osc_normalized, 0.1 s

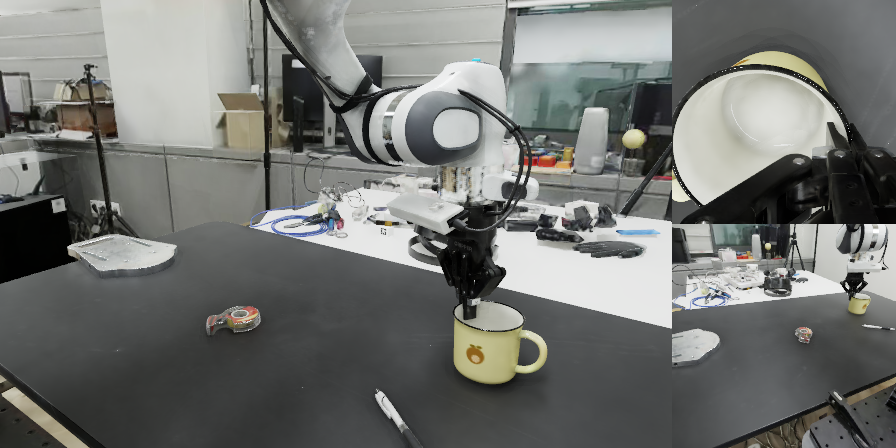R 631 -261 74, -4 -7 -100, 55 83 -8, 4. Camera 2 -449 399, 79 53 -29, 56 -83 0

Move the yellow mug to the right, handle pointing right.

[0.000, 0.000, 0.000, 0.000, 0.000, 0.000, 1.00]
